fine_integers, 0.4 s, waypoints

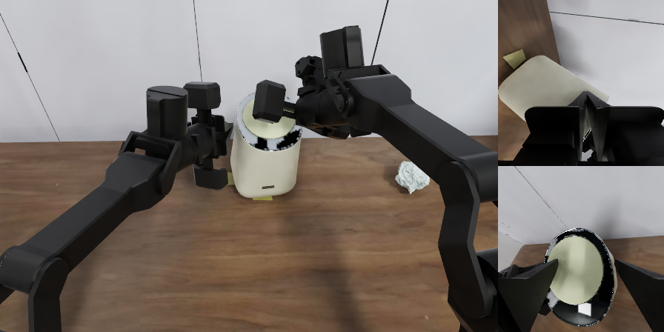R 522 -170 197, 73 34 -59, 8 -90 -43, 86. L 536 -69 177, 74 -61 -30, 37 0 93, 0. Camera -14 -19 599, 71 -12 -69, -16 -99 0
52250,-16980,19731,-24705,1425,-10970,8600,53554,-6949,17668,16065,10041,4412,28

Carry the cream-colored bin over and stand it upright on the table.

51996,-16085,20936,-24680,1269,-10675,8581,53088,-7838,18914,16167,9934,4178,0
